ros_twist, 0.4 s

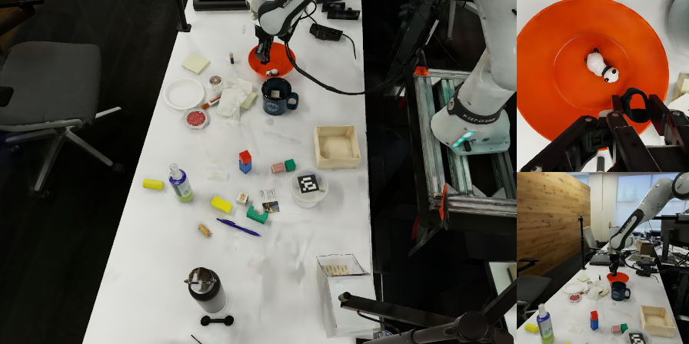R 595 -272 107, -3 -1 -100, 24 97 -2, 31. Camera 520 697 1056, 5 -47 -88, -99 -11 1

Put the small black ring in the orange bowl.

twist: {linear: {x: -0.010, y: -0.047, z: -0.066}, angular: {x: 0.01, y: 0.00, z: 0.10}}
gripper: {position: 0.000}
